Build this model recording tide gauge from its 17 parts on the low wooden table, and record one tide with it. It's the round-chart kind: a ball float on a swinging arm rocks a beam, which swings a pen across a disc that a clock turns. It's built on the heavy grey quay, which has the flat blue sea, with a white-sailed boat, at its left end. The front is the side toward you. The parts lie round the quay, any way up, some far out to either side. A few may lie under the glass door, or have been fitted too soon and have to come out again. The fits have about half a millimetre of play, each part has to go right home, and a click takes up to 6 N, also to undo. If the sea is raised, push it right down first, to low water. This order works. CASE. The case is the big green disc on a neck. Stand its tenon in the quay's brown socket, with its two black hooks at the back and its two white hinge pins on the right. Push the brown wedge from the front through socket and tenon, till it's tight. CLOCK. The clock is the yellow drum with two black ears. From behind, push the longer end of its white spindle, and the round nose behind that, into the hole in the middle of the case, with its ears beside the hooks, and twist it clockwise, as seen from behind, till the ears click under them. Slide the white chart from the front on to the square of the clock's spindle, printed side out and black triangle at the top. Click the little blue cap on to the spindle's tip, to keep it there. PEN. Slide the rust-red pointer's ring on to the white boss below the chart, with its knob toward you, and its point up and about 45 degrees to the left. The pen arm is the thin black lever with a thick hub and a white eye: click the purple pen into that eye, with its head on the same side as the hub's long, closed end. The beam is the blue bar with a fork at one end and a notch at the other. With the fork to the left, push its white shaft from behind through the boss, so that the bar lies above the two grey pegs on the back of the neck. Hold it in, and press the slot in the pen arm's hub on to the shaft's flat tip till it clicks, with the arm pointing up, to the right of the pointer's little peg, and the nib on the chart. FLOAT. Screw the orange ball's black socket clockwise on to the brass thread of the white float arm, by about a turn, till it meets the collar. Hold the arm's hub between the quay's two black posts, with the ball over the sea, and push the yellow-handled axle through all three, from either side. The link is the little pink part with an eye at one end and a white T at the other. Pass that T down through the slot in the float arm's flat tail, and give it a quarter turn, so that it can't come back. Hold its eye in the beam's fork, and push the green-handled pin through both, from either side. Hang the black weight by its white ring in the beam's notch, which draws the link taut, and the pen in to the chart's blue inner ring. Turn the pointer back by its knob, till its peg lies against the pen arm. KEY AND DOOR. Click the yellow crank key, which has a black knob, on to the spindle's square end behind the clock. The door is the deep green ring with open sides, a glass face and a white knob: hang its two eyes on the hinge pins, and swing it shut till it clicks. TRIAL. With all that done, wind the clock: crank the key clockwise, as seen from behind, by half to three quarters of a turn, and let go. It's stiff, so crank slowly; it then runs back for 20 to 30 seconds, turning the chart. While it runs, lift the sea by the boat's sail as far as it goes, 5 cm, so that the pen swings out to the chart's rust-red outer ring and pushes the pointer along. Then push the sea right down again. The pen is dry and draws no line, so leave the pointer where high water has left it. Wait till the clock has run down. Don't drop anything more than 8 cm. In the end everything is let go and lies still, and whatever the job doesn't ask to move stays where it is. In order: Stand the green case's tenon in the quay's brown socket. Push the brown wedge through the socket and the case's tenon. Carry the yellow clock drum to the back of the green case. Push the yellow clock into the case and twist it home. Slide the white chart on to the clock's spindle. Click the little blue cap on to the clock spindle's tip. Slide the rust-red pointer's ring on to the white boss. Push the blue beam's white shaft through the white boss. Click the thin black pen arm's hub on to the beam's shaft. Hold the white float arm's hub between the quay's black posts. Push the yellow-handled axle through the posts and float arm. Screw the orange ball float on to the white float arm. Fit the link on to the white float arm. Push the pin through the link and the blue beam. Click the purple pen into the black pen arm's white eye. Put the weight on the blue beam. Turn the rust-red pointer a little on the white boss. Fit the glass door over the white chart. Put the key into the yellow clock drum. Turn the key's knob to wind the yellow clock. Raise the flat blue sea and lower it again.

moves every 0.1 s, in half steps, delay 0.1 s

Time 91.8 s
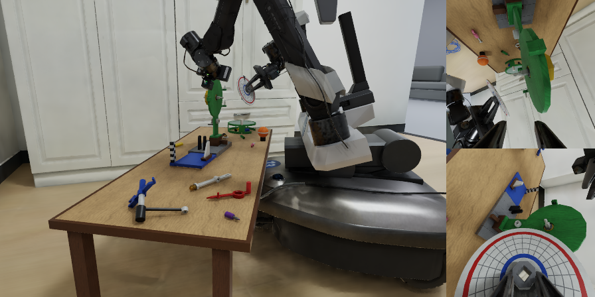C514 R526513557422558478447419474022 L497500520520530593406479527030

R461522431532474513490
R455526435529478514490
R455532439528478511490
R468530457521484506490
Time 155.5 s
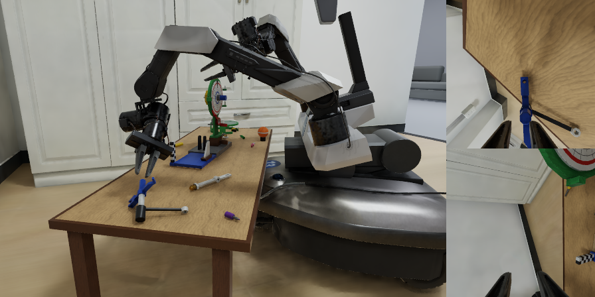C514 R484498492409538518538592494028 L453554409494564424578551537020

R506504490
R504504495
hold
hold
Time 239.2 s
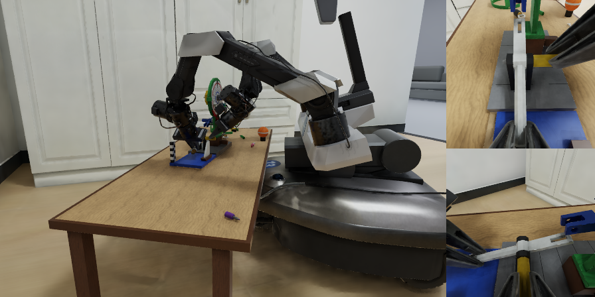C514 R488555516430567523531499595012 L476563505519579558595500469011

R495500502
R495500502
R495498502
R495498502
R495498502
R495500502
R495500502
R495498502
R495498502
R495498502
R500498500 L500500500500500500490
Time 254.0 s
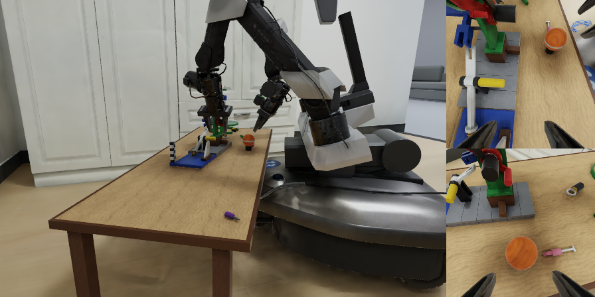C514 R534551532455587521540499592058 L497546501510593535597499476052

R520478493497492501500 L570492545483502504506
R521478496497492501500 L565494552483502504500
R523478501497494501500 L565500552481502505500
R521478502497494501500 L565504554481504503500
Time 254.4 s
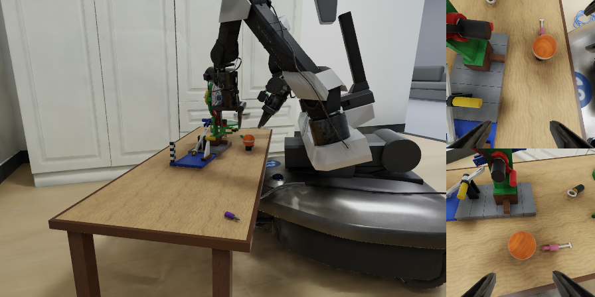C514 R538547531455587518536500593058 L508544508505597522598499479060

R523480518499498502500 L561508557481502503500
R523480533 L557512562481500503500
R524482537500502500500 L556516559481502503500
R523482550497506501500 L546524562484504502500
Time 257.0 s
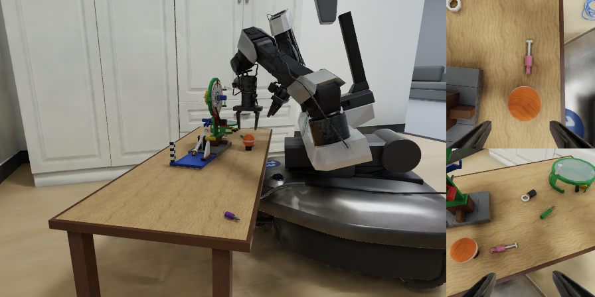C514 R551540556456587522545500589058 L525552533500600502598500480060

L502536505
L500534504
L498532506498502499500
L497530501
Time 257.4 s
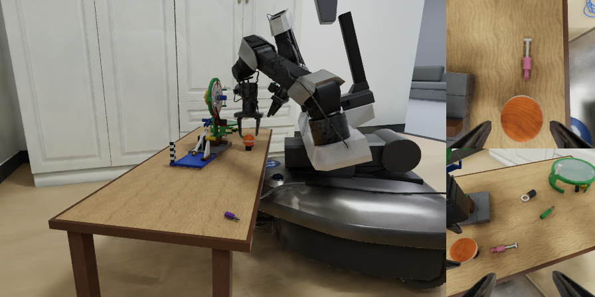C514 R551540556456587522545500589058 L526557535500600501598500479060

L499526497
L500524494
L498522495
L498522495
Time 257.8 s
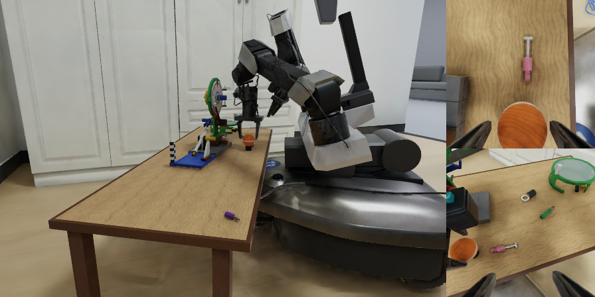C514 R551540556456587522545500589058 L526561536500600501598500479060

L499522493
L499516493498502499460
L498510495498502499460
L497506497498500499460
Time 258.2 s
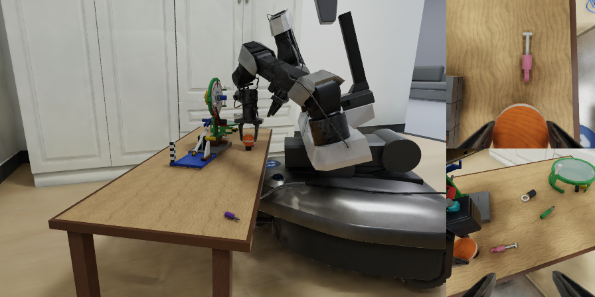C514 R551540556456587522545500589058 L526563536500600500598500478050

L497506497498500499460
L497508497498500499460
L497508497
L497506497
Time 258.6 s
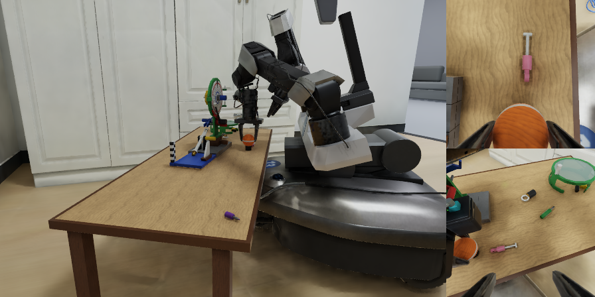C514 R551540556456587522545500589058 L526563536500600500598500478050

L498506495
L498506495
L497506497
L497506497
L499504497
L499504497
L499504497
L499504497
L499504497
L499504497
L499504497
L499504497
L511478494500496500490
L523452490499492497490
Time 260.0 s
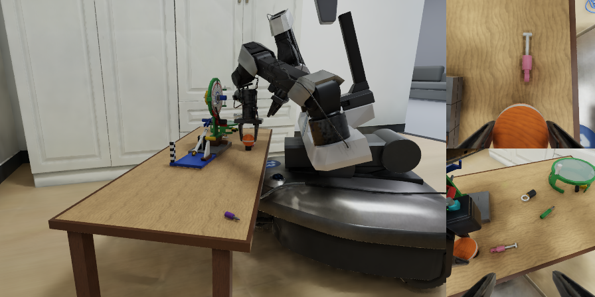C514 R551540556456587522545500589058 L526563536501600500598500479050

L539440483500484494490
L551434492506476491490
L545436494509472488490
L535446494509468488490
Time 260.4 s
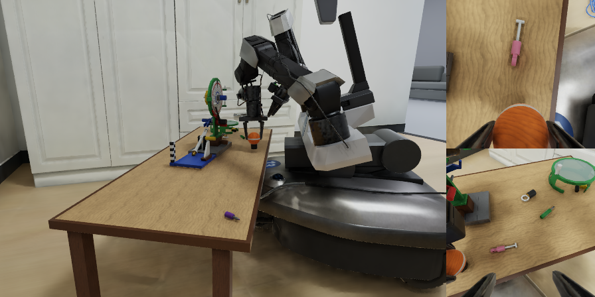C514 R551540556456587522545500589058 L532559530505600496600494494050

L520456488506464490490
L512462487504464489490
L508464490505464487490
L504464489505464487490
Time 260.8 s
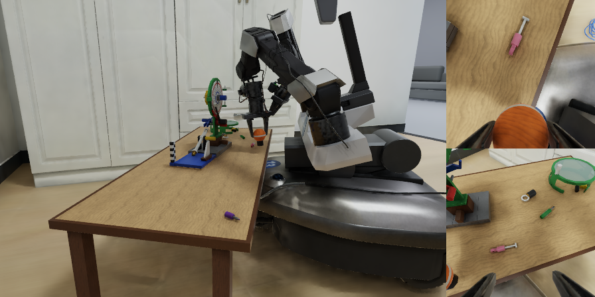C514 R551540556456587522545500589058 L536555526514599498597487520050

L504466489503464488490
L502466490503464488490
L501468492503464488490
L499468491503464488490
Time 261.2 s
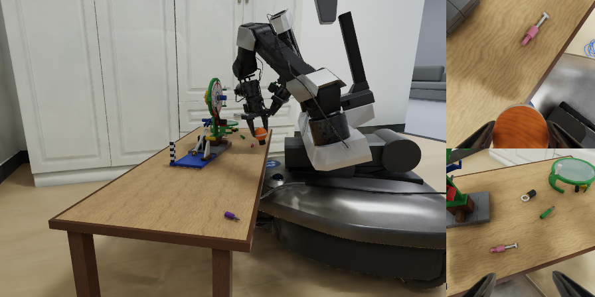C514 R551540556456587522545500589058 L536554521523597500587480545050

L499468491503464488490
L497470490503464488490
L495470491503464488490
L493470491501464487490
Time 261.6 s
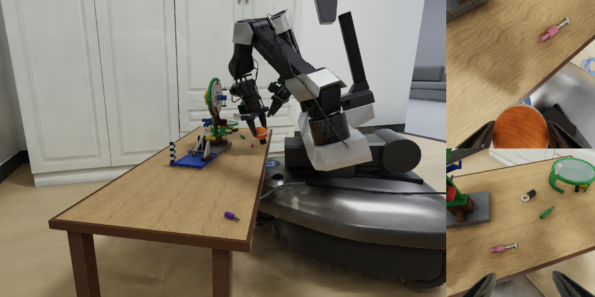C514 R551540556456587522545500589058 L536552517530595504570475566050

L493470491501464487490
L492470493501464487490
L492470493501466487490
L490470492501466487490
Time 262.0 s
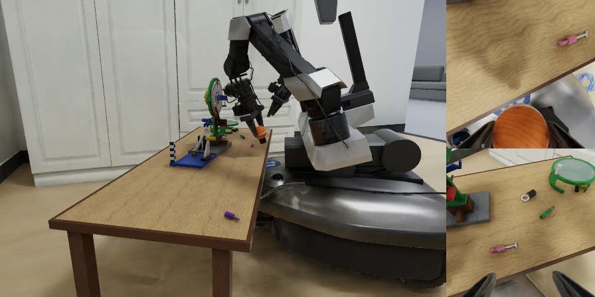C514 R551540556456587522545500589058 L534551514537592509548473583050

L490470492501464487490
L488470491501464487490
L487470490499464487490
L486470492499464487490
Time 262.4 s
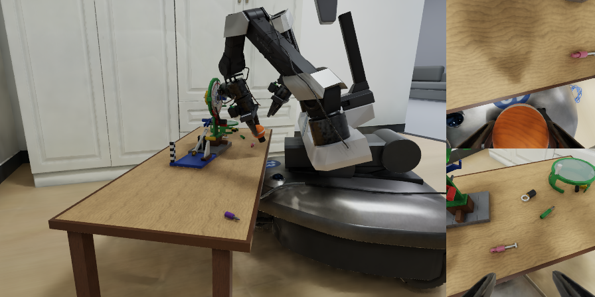C514 R551540556456587522545500589058 L532549510543589515523473594050

L485472494499466487490
L486472492500466485490
L484472491500466485490
L480474490499466487490
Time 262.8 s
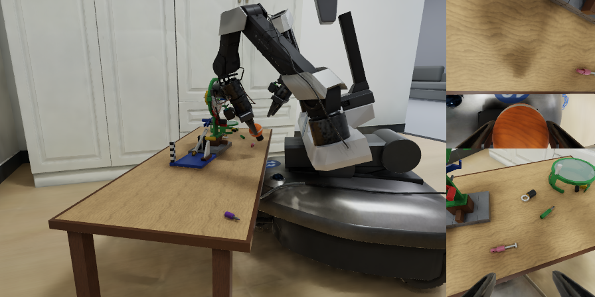C514 R551540556456587522545500589058 L530547507548585522496477597050

L480472492499464487490
L480472492500464485490
L480472492500466485490
L478474491498466484490
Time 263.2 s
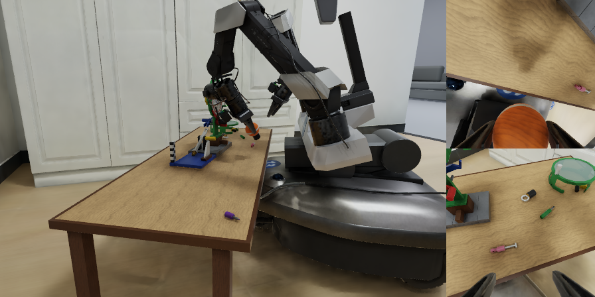C514 R551540556456587522545500589058 L526546504551581530469484594050

L478474491498468484490
L476474490498468484490
L474474490498466484490
L474474490498466484490
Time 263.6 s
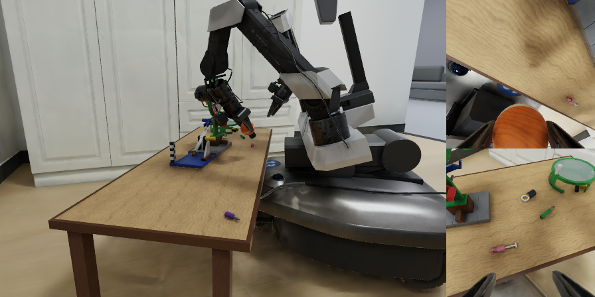C514 R551540556456587522545500589058 L521544500553576538446495584050

L471474491498468484490
L471474491499468482490
L472474489499468482490
L473474487497468480490
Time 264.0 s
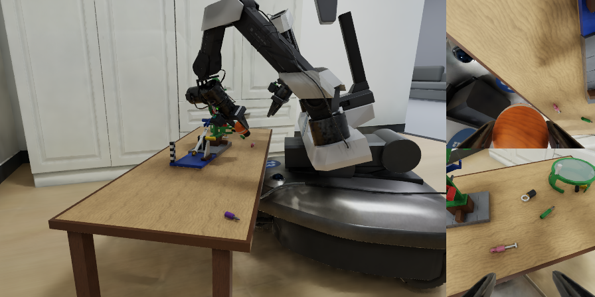C514 R551540556456587522545500589058 L516542497552571547428507569050

L470474488497468480490
L466474489497468481490
L463476490499468482490
L463476490499468480490
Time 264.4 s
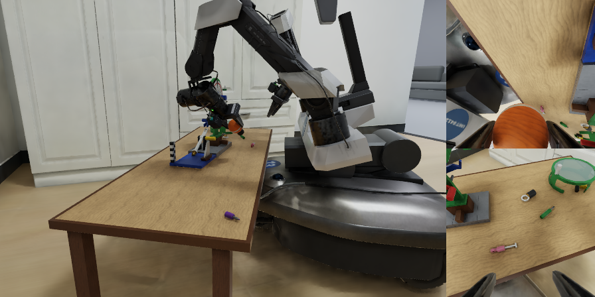C514 R551540556456587522545500589058 L510541493551565556416523550050

L463478490500470478490
L461478489498470478490
L460480488498470478490
L460480488500470478490
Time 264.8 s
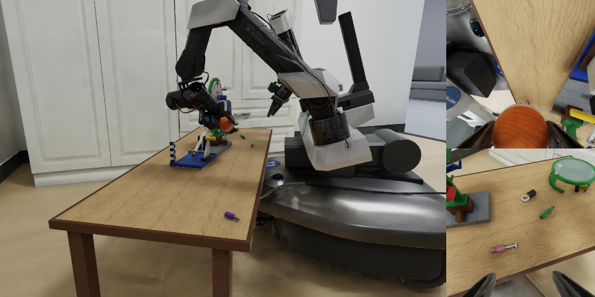C514 R551540556456587522545500589058 L503539490548559565412538530050

L458480487500470478490
L456482487499470476490
L454482486501470477490
L451482487501472477490
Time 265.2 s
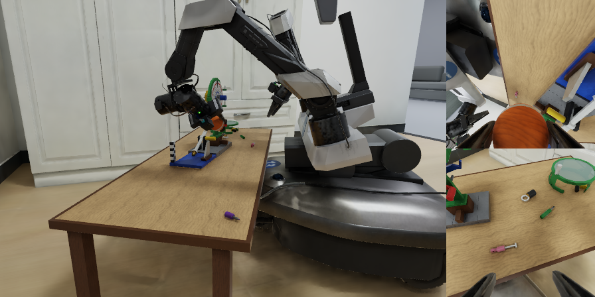C514 R551540556456587522545500589058 L494537486542553573416554509050

L448484486501472477490
L444484489501472477490
L441490487503472475490
L441492491504476480490
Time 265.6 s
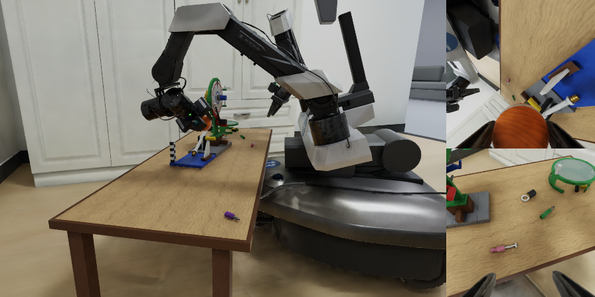C514 R551540556456587522545500589058 L484536482535547581427568492050

L457494496501484486490
L464494503504492491490
L467492506505494493490
L469494507504494495490
